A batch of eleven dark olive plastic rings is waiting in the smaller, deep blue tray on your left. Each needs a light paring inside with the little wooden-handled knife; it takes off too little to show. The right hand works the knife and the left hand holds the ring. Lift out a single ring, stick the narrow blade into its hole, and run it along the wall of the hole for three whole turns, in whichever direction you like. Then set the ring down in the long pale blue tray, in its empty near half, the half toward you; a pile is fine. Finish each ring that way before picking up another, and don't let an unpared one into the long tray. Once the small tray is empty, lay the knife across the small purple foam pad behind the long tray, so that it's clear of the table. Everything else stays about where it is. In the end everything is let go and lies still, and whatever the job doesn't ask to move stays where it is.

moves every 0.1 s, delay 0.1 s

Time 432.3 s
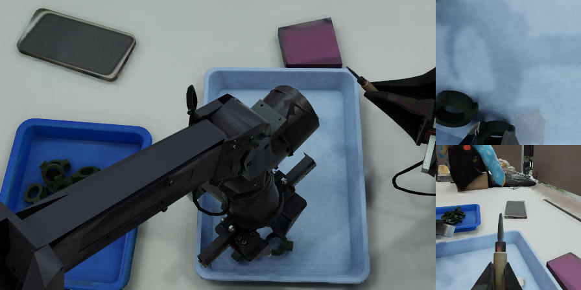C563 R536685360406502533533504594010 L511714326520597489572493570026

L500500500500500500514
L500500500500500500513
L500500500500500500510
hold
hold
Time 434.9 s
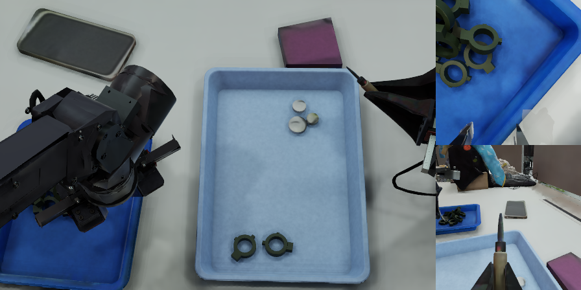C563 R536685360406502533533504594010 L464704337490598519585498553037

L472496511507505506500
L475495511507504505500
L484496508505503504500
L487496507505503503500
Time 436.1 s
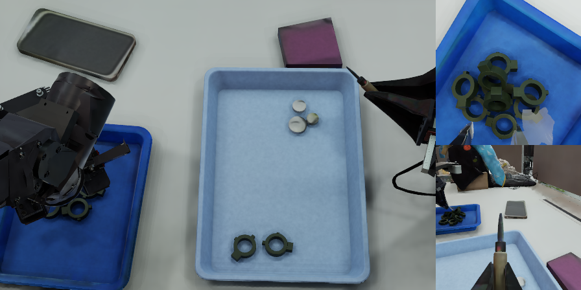C563 R536685360406502533533504594010 L447704341482593531589502546037

L497496503
L498497503
L498497503
L498496503
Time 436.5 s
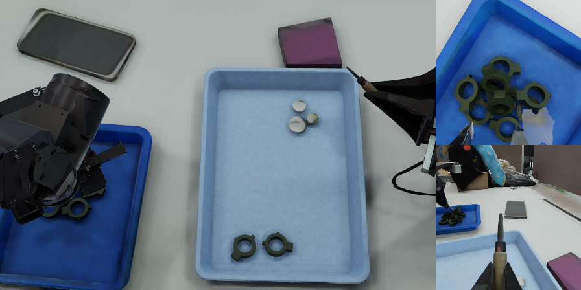C563 R536685360406502533533504594010 L447703342482593532589502545037

L498496502
L499497502
L500499501
L500499501
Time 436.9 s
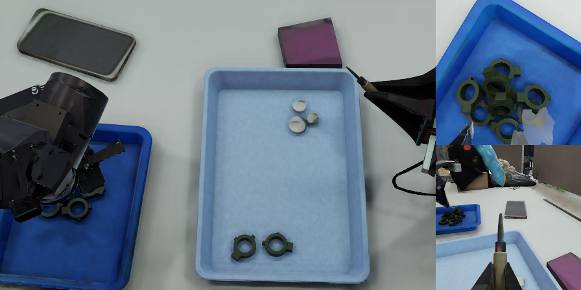C563 R536685360406502533533504594010 L446703342481592533589502545037

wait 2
L498501502498502499500
L497502505496505498500
L498503504496505497500
L500505502495506497500
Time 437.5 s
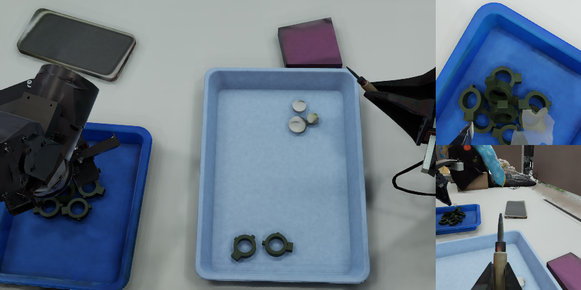C563 R536685360406502533533504594010 L445702344483593533590501543037

L500505502494507496500
L501504501495505497500
L500504501495505497500
L499505503494506496500
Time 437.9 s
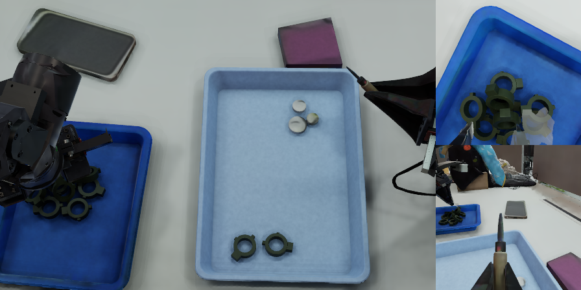C563 R536685360406502533533504594010 L443703345488595530593500538037

L501505502495506496500
L499505501495506496500
L500505502494507496500
L502505501495506496500
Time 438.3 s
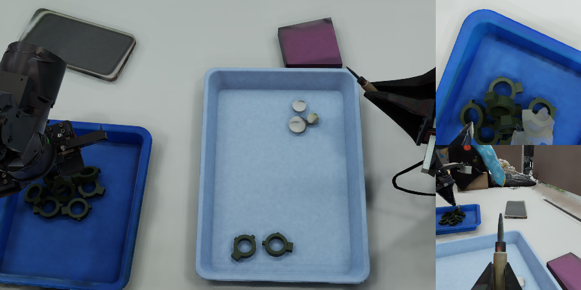C563 R536685360406502533533504594010 L443704347493596526595498531037

L501506501495505496500
L501507501494506496500
L501506501495505496500
L502507499496504497500
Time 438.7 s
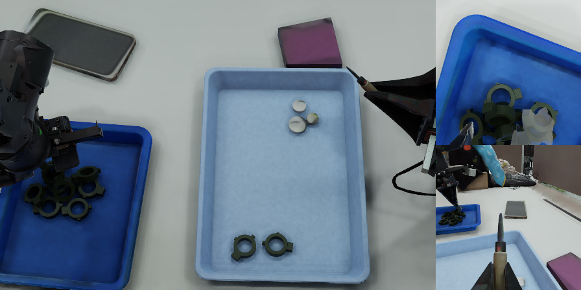C563 R536685360406502533533504594010 L442705348498598522597497525037

L503508500498503498500
L503507500498502498500
L502507501
L502509501
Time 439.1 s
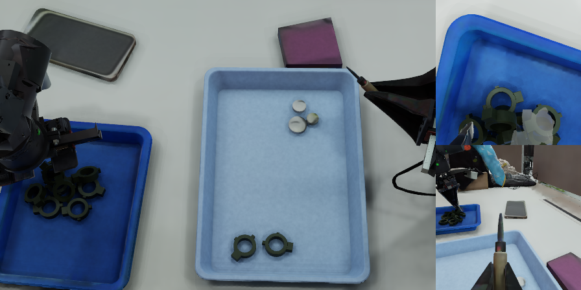C563 R536685360406502533533504594010 L442707349499598520597496523037

L503508501
L504508500
L503510500
L503509499
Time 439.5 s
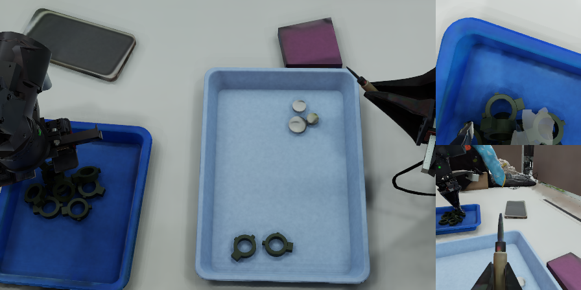C563 R536685360406502533533504594010 L441709350499598520597496523037

L503506499
L503503499
L503503499
L503503499
L503503498
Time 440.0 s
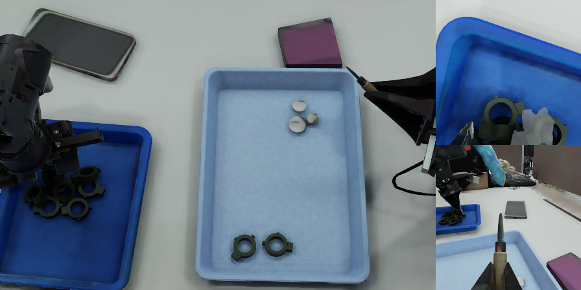C563 R536685360406502533533504594010 L442711350500598520597496522037

L502502499
hold
hold
hold
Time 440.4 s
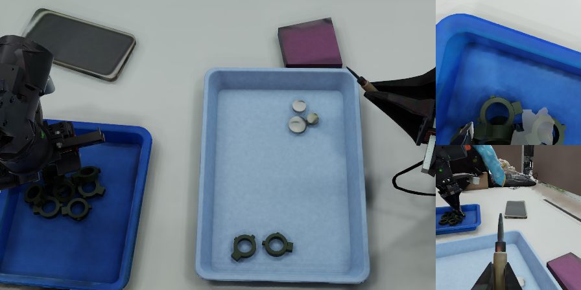C563 R536685360406502533533504594010 L442711349501598519597495522037

hold
L500500500500500500463
L500500500500500500463
L500500500500500500476
L500500500500500500476
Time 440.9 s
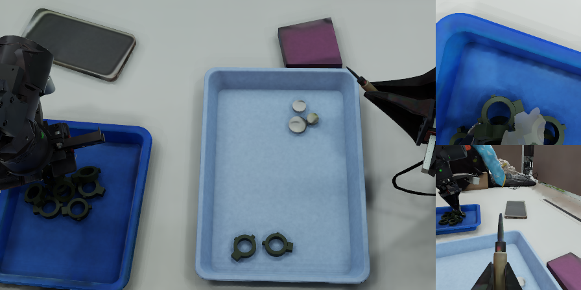C563 R536685360406502533533504594010 L442711349501598519597495522026

L500500500500500500476
L498494504
L495489508
L495482507500503500490
L498478503500507501490
L502479499501514501490
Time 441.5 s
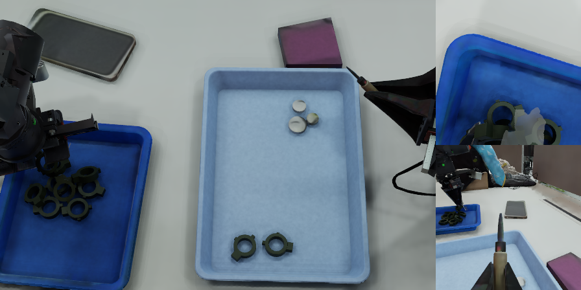C563 R536685360406502533533504594010 L441707352501598519598495520026

L504480498502520500490
L506480498502522500490
L507481499502523500490
L508481497502523501490
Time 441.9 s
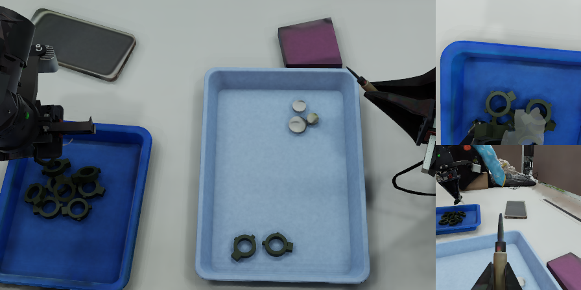C563 R536685360406502533533504594010 L442701352506598520600495497026

L509482497503523500490
L509482497503523500490
L510482497503523500490
L511482496503523500490
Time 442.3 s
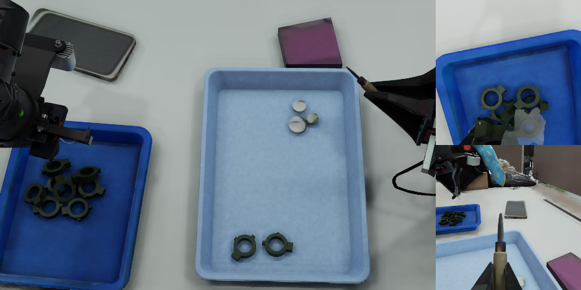C563 R536685360406502533533504594010 L445696351511597520595496469026

L511482495503523500490
R487501498500497500491 L512482495502523500490
R474502495500495500491 L512483495502523500490
R464503493500493500491 L511486495502521500490
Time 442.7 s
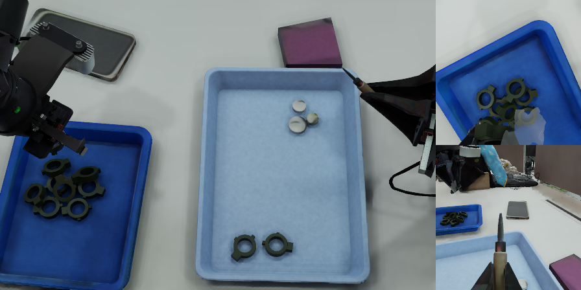C563 R534685359405502530531504595010 L448690350516597519583498444026

R464504493500494500491 L510489495501518500490
R466505494499495500491 L509490496501516500490
R465507495499495500491 L509491495501515499490
R464507495499494500491 L509491495501516499490
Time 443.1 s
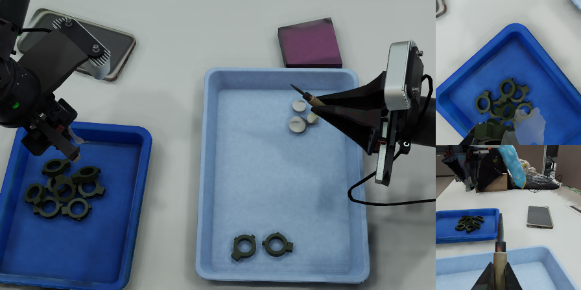C563 R519686355402502521521504598010 L451686349520596518568500427026

R465506494499494500491 L509490496501516500490
R465506494500494500491 L510490496501516500490
R464506494500495500491 L510491495500516500490
R465506494499495499491 L509491494500515499490
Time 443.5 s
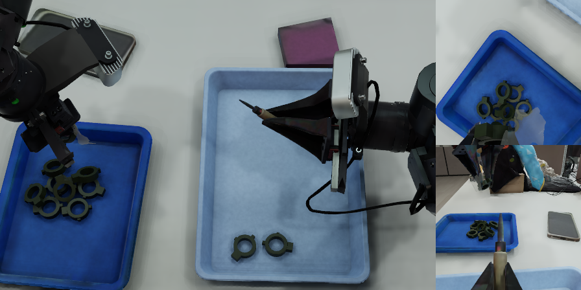C563 R505687351401502511512504599010 L454683348522596515553501415026

R465506494499494499491 L509491494501515499490
R464507495499494500491 L509490495501516499490
R464508494499495500491 L509490495501516499490
R465505494499495500491 L509491494500515500490
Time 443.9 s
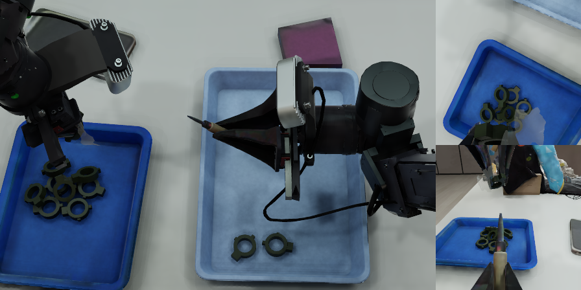C563 R491688348400502502502503600010 L456680347525596513536503407026

R469503495500495500491 L509492494500514500490
R474504497499496499491 L508493495500512499490
R479505498499497499491 L506494495500510499490
R486504499 L505495496500507499490
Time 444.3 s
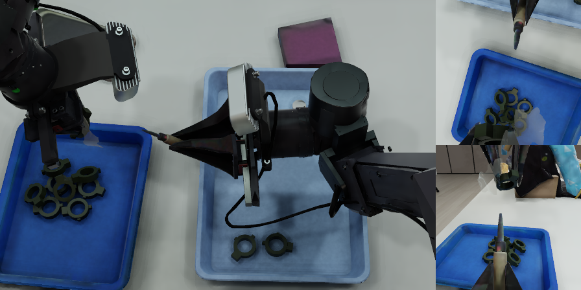C563 R480689345400502495495504600010 L459678346526596510520504402026

R489502500 L505496496499506499490
R491499501 L504496497499505499490
R491498501500500500491 L504496496499504499490
R492498500 L504496496499504499490
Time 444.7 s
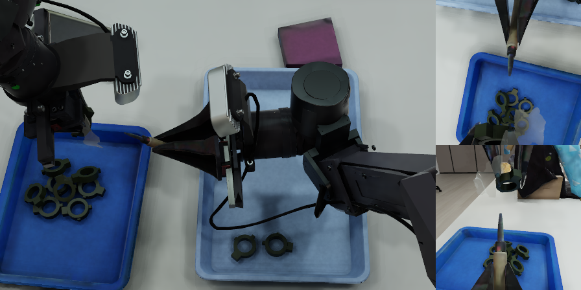C563 R476688344400503494494504600010 L459677346526596508513505401026

R493498501 L505496496499504499490
R493499501 L504497497499504499490
R492498501 L504497497500504499490
R494499501 L504497497500503499490
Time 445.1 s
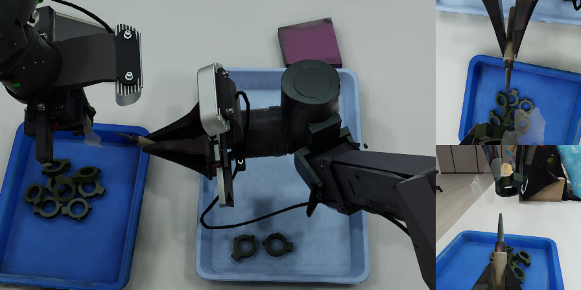C563 R473687344400503493493504600010 L460676346527596507509505401026

R497500501 L504497497
R499500502 L503497497
R499500502 L502498497
L502498497
L502498497
L502498497
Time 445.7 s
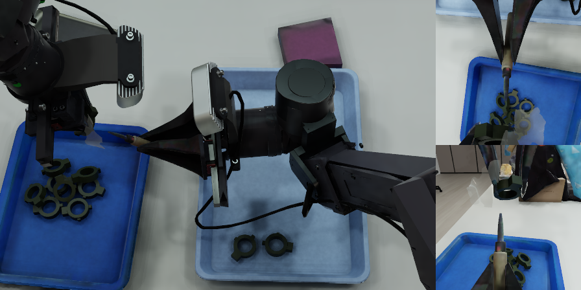C563 R472687344400503493494504600010 L460676345527596507507505400026

L501498498
hold
hold
hold
hold
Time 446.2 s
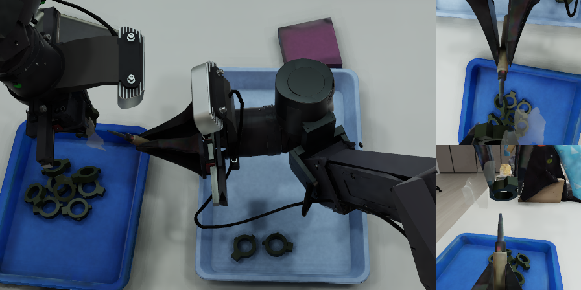C563 R472687344400503494494504600010 L461675345527596506507504400026

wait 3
R495499500
R490497500
R487493500
R488490500
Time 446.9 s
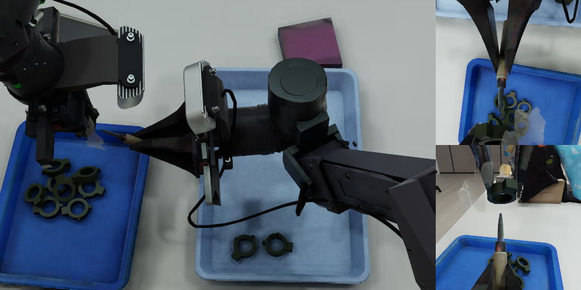C563 R469686344400503494494504600010 L461675345528596506507505400026

R489491500
R489493499
R490497499
R492502500
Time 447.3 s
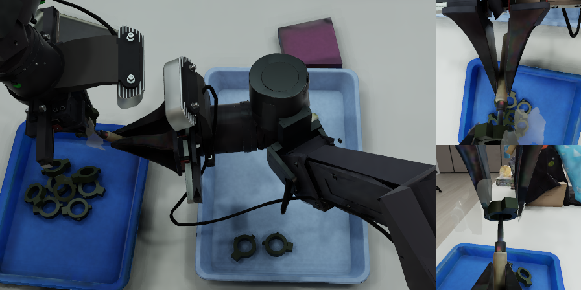C563 R464684344400503493494504600010 L461675345527596506507505400026

R498502497
R501501494
R504499492 L502500500
R506497492 L502500501
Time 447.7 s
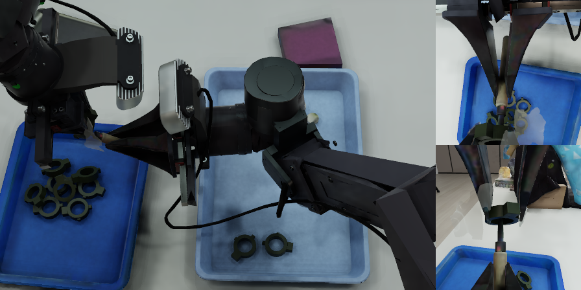C563 R464684343400503495495503600010 L461675344527596506507504400026

R507494495 L500500502
R508492497 L499500503
R507491500 L498500502
R506490503 L498500501
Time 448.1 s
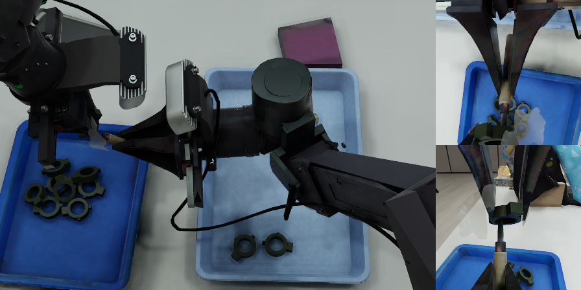C563 R466683343400503495495504600010 L462675345529596506507504400026

R504492506 L498501500
R502493507
R499497507
R497503507
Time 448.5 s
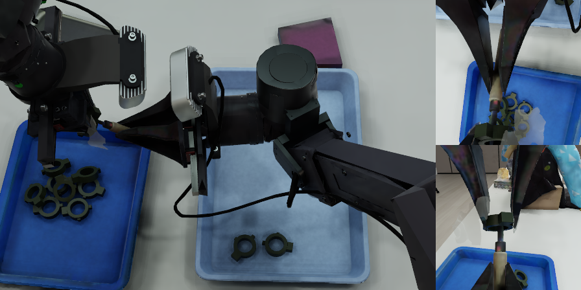C563 R467680345400503494494504600010 L461675345528596507507505400026

R495505505
R494506503
R494507500
R494507498
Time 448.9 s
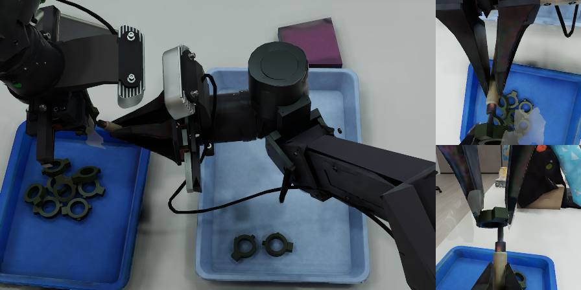C563 R465682346400503493493504600010 L461675345527596507507505400026

R496506495
R497506492 L503499500
R499504491 L503499500
R502500491 L503499501
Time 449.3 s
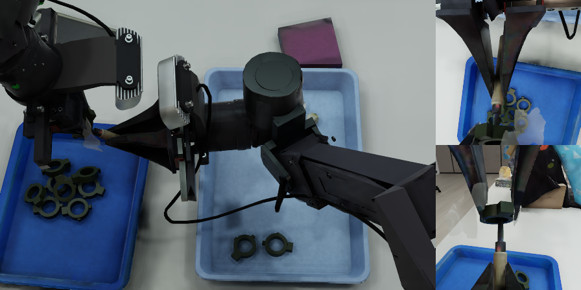C563 R463684344400503494494503600010 L460676345526596506507504400026

R504498490 L503499502
R505496490 L502499502
R506493494 L500499502
R507490496 L499500502
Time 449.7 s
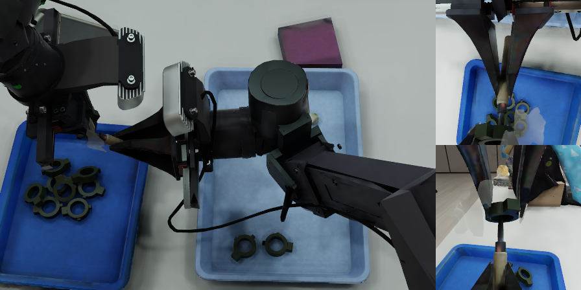C563 R465684343400503496496504600010 L461675344528596506507504400025

R507490499500497500491 L498500502
R506490502 L497501500
R504492506 L497502499
R501493507 L497502499
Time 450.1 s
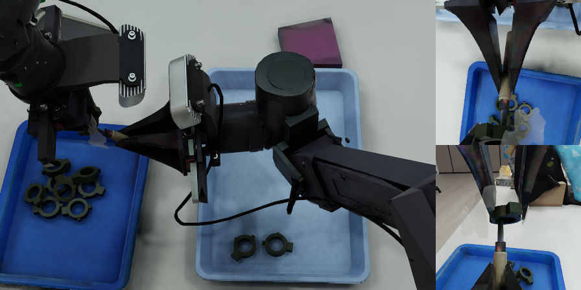C563 R467682344400504494494505600010 L462675345529596507507505400025

R498497507 L498501499
R497504506
R496506505
R494506503
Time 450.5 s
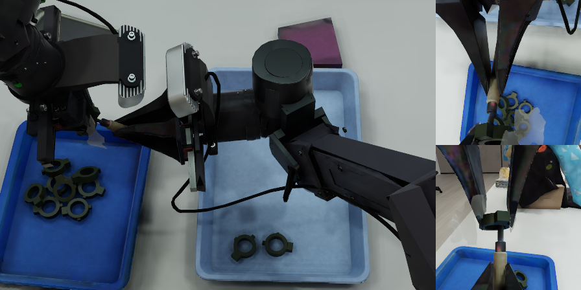C563 R466681346400503493493504600010 L461675345528596507507505400025

R494507500
R494507498
R496506495
R497506492 L503500500
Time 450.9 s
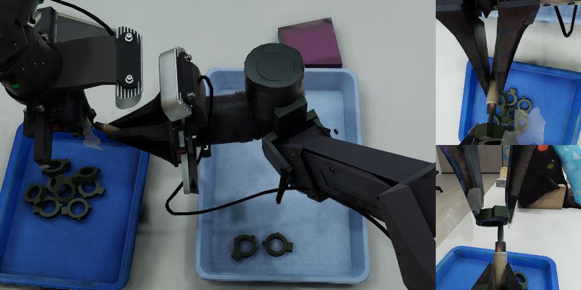C563 R464683346400503492493503600010 L460675345526596506507505400025

R499504491 L504499500
R502500491 L503499501
R504497490 L503498501
R505495490 L502499502
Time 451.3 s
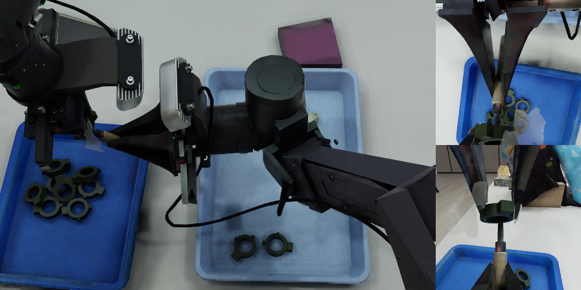C563 R464684344400503495495504600010 L461675344527596505507504400025

R506493493 L500499502
R507490496 L499500502
R506489499 L497500502
R506490502 L497501501
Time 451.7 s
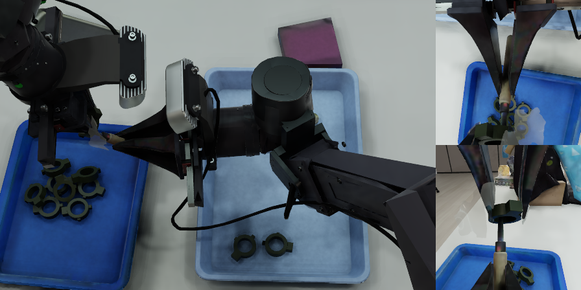C563 R466683343400504495495505600010 L462675345529595506507505400025

R503492506 L497501500
R502493508 L497501499
R499498507 L498502498
R497505506 L499502498
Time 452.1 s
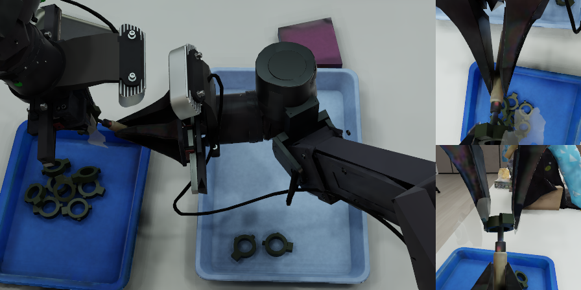C563 R466680345400503494494504600010 L461675345528596507507506400025

R495506504 L499501498
R494506503
R494506500
R494506498
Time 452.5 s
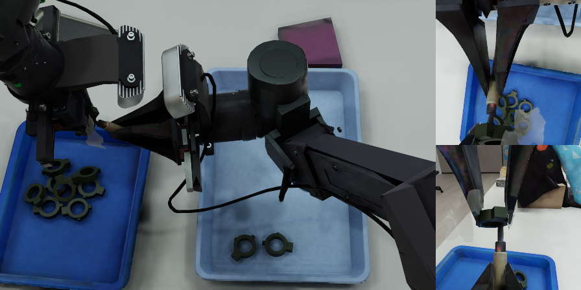C563 R464682346400503492492504600010 L461675345527596507507505400025

R496506495
R497506492 L503499500
R499504490 L503499500
R502500491 L503498501
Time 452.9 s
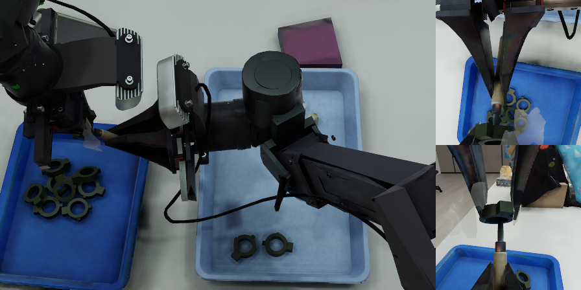C563 R463684344400503493493503600010 L460676344526596506507504400025

R504497490 L503498502
R505495491 L502499502
R506492494 L500499502
R507490496 L499500503
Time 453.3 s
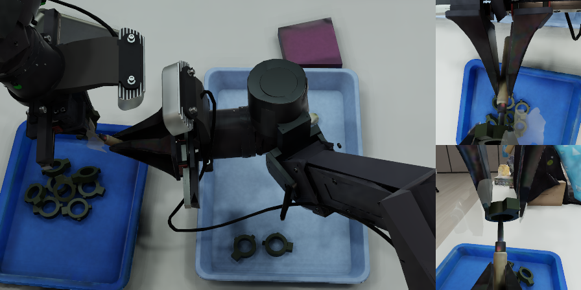C563 R465684343400504495496505600010 L461675344528596505507504400025

R506489499 L497500502
R506490503 L497501500
R504492505 L497501499
R502493506 L497501499
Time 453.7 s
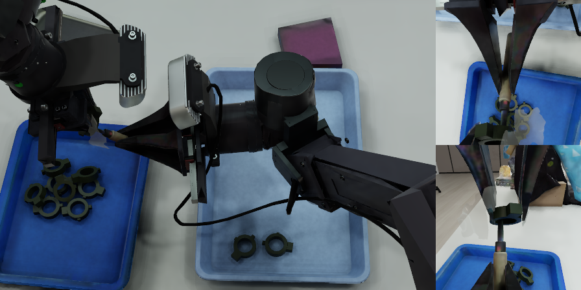C563 R467682344400504494495505600010 L462675345529596507507505400025

R501496504 L498501499
R501499502 L499501498
hold
hold
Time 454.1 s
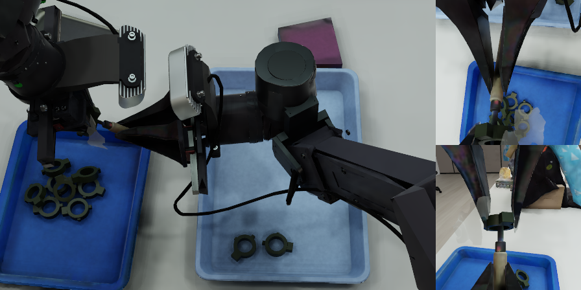C563 R467680345400503493494505600010 L461675345528596507507505400025

hold
R499504498
R496509497
R502513498
R509515499
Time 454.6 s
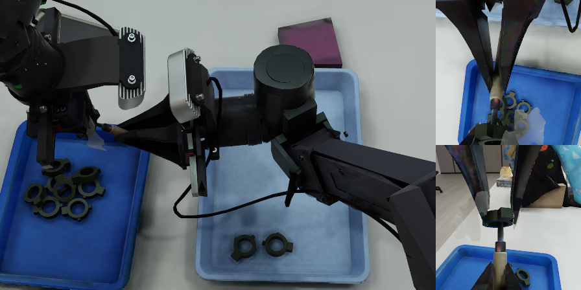C563 R466682344400503493493505600010 L461675345527596506507504400025

R523513502501501501491 L504502500498496500490
R533510504501503501491 L508504499497492500490
R525505503 L507504499497492501490
R524497504501503500491 L509506499497491501490
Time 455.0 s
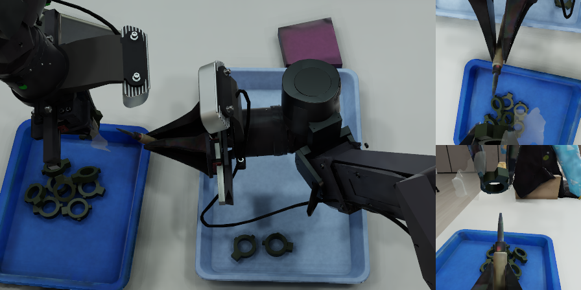C563 R475689346400504496496505600010 L462675344527596506512503401025

R528492503502504501491 L510508499496488501490
R536493506502505501491 L512509499495486501490
R538495508501506501491 L512509499495486502490
R537495506501506501491 L512509499495486502490
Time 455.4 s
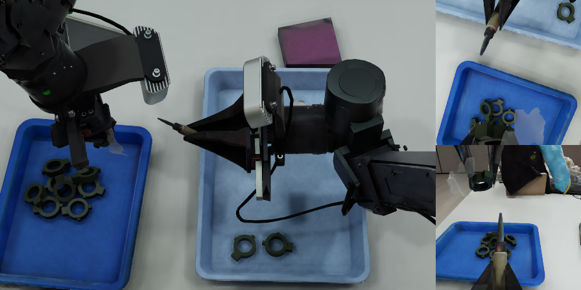C563 R487688349400503503503505600010 L466678343524597504526498403025

R535494505501506501491 L512508499495486501490
R536494505501506500491 L512507499495485501490
R536494506501506500491 L512508499495485502490
R535495506501505500491 L513508498495485502490
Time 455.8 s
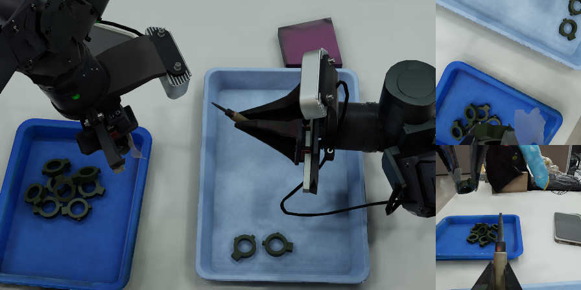C563 R501687352401503512512505599010 L470680342522598502542493410025

R536496505501505500491 L512508498495485502490
R536495505501506500491 L512508498495486502490
R535495505502506501491 L512508498495486502490
R535495505502506501491 L512508497494486502490
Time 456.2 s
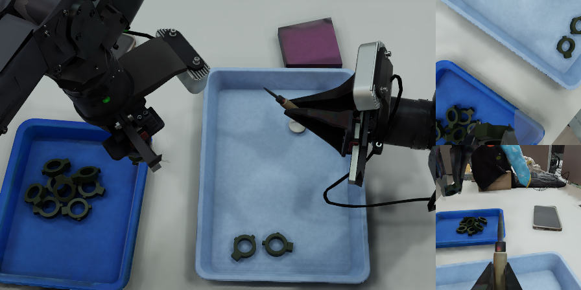C563 R515687356402503521521505598010 L475683341519598500557489419025

R536496505501505500491 L511508497494485502490
R536496505500505500491 L511508497495485502490
R534496505500505500491 L514509497494483502490
R532497505500505500491 L517510497493481502490
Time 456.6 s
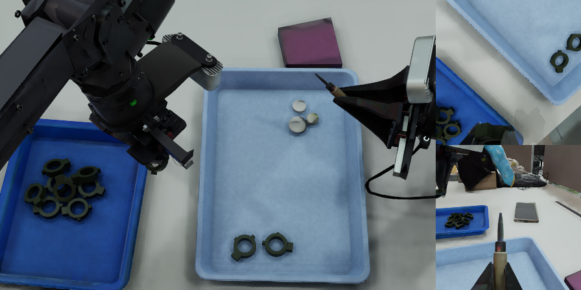C563 R529686359404503529529504596010 L480685340517598497571485432025

R518497502 L517511495492479503490
R505497499 L517511494492479503490
R498497497 L518511495492479503490
R499497498 L518511495492478502490
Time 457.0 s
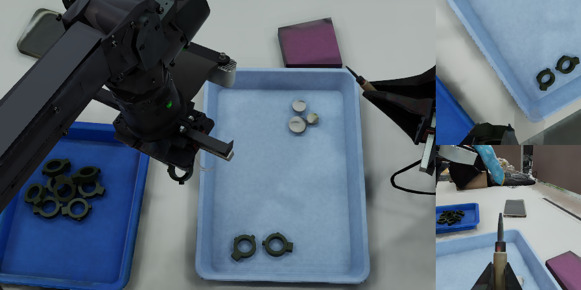C563 R536686361406503533533505594010 L486689338515598492586483453025

R499497498 L518511494492478502490
R499497498 L518510494492479502490
R499497499 L519511494492479502490
L518512494491479503490
